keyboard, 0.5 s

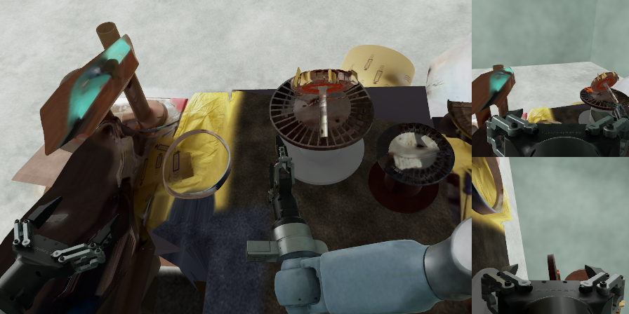R -25 762 506, -11 1 99, 19 -98 3, 103. L -303 552 292, 34 29 89, 93 0 -36, 104. Camera 925, -12 83 54, 99 14 0

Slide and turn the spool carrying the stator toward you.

R> a1 w5 l1
